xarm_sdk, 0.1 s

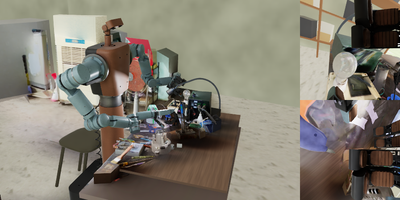R 365 89 17, 20 -11 -97, -92 -38 -14, 59, tips -75 -71 110, -87 -139 119, -65 -153 116, -14 -82 62, 5 -92 53. L 366 419 144, 80 2 -60, 32 -86 40, 147, tips -81 47 121, -118 210 87, -92 222 82, -12 82 61, 8 92 53. Camera 862 -1613 842, -32 88 -34, 94 34 0
right.set_servo_cartesian([365.0, 88.8, 16.7, -171.8, -10.2, -69.1])
right.set_gripper_position(345)
right.move_thumb(-75.2, -70.7, 110.5)
right.move_index(-87.2, -138.9, 118.7)
right.move_middle(-65.3, -153.4, 116.0)
right.move_ring(-14.2, -81.7, 61.8)
right.move_little(5.4, -92.1, 53.1)
left.set_servo_cartesian([365.7, 419.2, 143.8, 146.5, -43.7, 45.3])
left.set_gripper_position(848)
left.move_thumb(-80.9, 47.1, 120.7)
left.move_index(-118.1, 210.3, 86.7)
left.move_middle(-92.4, 222.3, 82.1)
left.move_ring(-12.1, 82.3, 61.0)
left.move_little(8.3, 91.6, 52.8)

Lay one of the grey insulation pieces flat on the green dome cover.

right.set_servo_cartesian([362.2, 86.9, 14.8, -170.2, -10.3, -68.4])
right.set_gripper_position(320)
right.move_thumb(-74.8, -71.6, 109.7)
right.move_index(-85.1, -134.8, 118.3)
right.move_middle(-63.3, -149.2, 115.8)
right.move_ring(-14.1, -81.5, 61.5)
right.move_little(5.4, -92.0, 52.7)
left.set_servo_cartesian([365.7, 421.2, 145.3, 146.4, -43.7, 45.4])
